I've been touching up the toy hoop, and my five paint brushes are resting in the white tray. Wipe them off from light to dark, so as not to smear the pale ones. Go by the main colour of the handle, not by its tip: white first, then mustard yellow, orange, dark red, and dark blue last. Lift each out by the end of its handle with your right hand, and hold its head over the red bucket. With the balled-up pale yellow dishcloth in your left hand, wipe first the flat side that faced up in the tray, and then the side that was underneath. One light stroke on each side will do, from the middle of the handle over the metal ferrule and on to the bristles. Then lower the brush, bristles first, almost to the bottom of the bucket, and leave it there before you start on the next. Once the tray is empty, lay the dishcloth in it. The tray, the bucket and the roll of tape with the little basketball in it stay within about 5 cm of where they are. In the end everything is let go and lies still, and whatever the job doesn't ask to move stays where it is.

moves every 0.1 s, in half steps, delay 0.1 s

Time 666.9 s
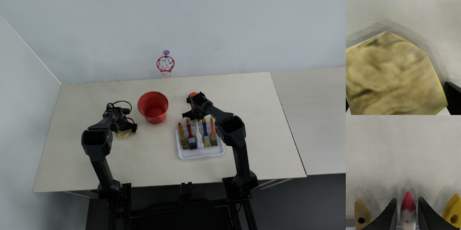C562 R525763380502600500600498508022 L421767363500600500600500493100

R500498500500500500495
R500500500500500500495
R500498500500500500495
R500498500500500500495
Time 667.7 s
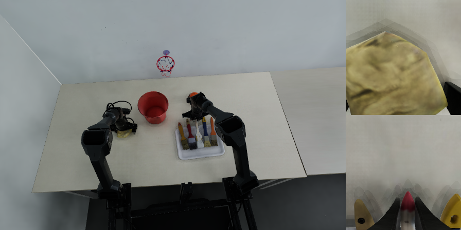C562 R525763380502600500600498508014 L421767363500600500600500493100

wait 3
R500490498
R500480498
R500464494
R501448490
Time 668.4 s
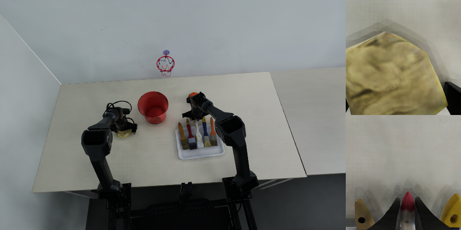C562 R525762380502600501600498508014 L421767363500600500600500493100

R501456492
R500472496
R500484498
R498490500
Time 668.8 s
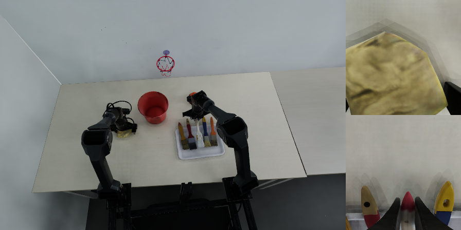C562 R525758379502600501600498508014 L421767363500600500600500493100

R498490502
R498490502
R498490502
R498492502
R498496502
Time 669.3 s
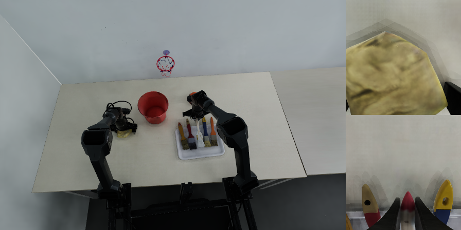C562 R525757379502600500600498508014 L421767363500600500600500493100

hold
hold
hold
hold
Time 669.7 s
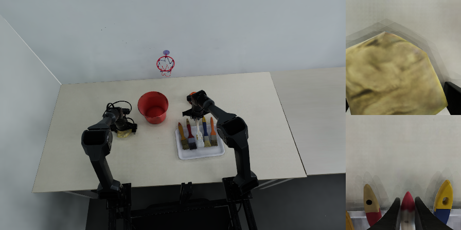C562 R525756379502600501600498508014 L421767363500600500600500493100

hold
hold
R500500500502500500490
hold
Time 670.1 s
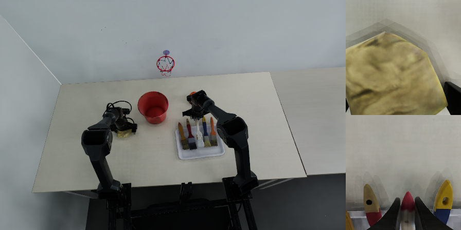C562 R525756379502600501600498508014 L421767363500600500600500493100

hold
hold
R502502498
R502502498 L500500500498500500471
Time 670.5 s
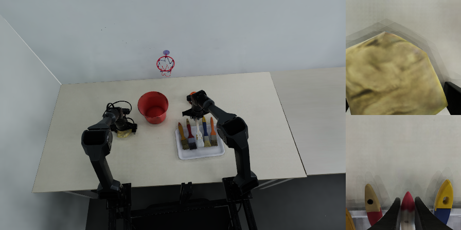C562 R525756379502600501600498508014 L421767363500600500600500493100

L500500500498500500471
L500500500500500500484
L500500502500500500486
L500500502500500500486
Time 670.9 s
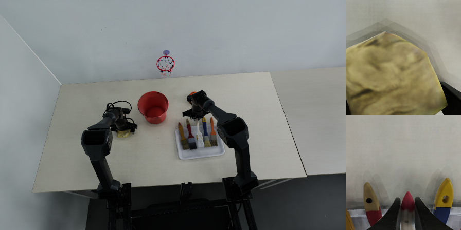C562 R525756378502600501600498508014 L421767363500600500600500494085

L500500500498500500486
R502478500 L500480502
R502456500502498502490 L500458502
R492424503506500506490 L507424508504492496490
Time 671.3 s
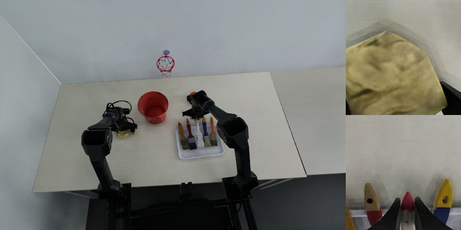C562 R525755379502600502600498508014 L421766363500600499600500494085

R481400509509500513490 L515396517510486493490
R442394528516500531490 L530370528517470481490
R405400544519498547490 L542358533522458473490
R382402555522498558490 L558354532522454463490
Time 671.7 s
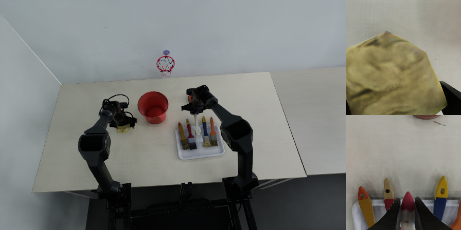C562 R522742381496600508600503508014 L423754365504600503600496500085

R374396564526500564490 L566356530523454457490
R382384567530502564490 L574364527521456453490
R390374565532502564490 L581370525521456451490
R402368564532504564490 L587376523519458449490
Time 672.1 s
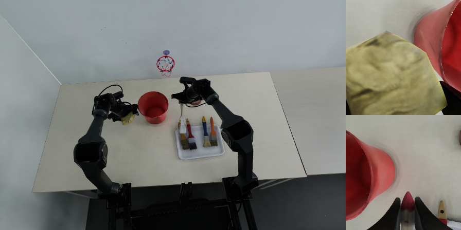C562 R501724390461589523592537511014 L434730371525595520592470526085

R410362564534506566490 L589378526517460447490
R424358567534508566490 L593378524515464445490
R435356570536512564490 L593376522516466443490
R451362571534516562490 L587372515514468441490
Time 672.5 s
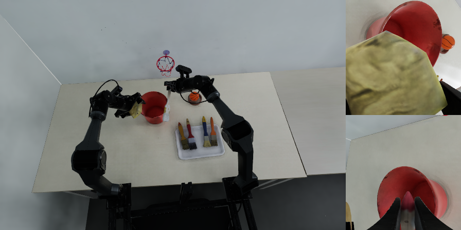C562 R486705399435566538575564517014 L448713374545583534571444542085

R464374570530520558490 L583366511512470441490
R484400561525520548490 L576366505510474442490
R498424556518520537490 L568370500508476442490
R504456538511512523490 L552388497505482452490
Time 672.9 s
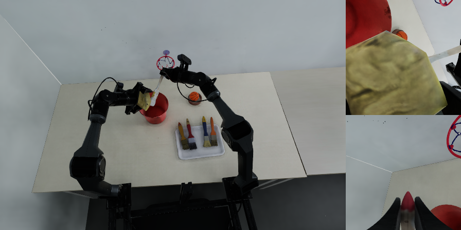C562 R480686408424537553555581522014 L461695375562564545542424550085

R504478524505508512490 L540406495505486460490
R505490516504504506490 L524436496503492476490
R505494514 L512460499505496488490
R505496514 L506474500506498496490
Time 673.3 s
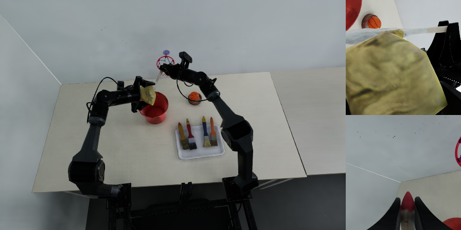C562 R480683411424531557551583523014 L467685375569552550524418553085

R505498512 L504478500506498498490
R505498510 L504478500506498498490
R503496508 L502478500506498498490
R502494504 L502482500
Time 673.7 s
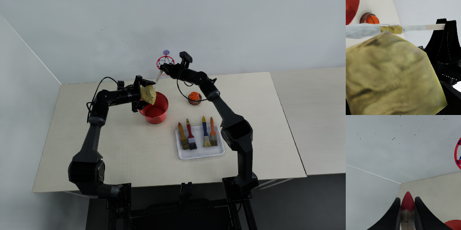C562 R481683412424530557550584523014 L467684375569551550522418553085

L500488500
L500494500
hold
hold
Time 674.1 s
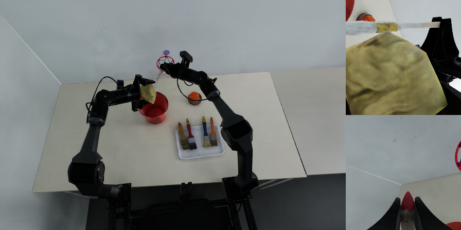C562 R481682412424529558550584523014 L467681375569550552522417551085

hold
hold
R500500500500500500508
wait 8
L514504497506502498490
L526508494512502497490
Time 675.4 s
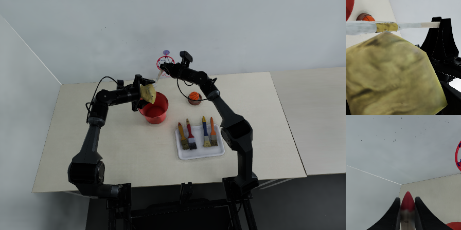C562 R481682412424529558550584523014 L467681375569550552521417551085

L549520489522504495490
L563530486528506494490
L566548504526504494490
L561560520522504495490
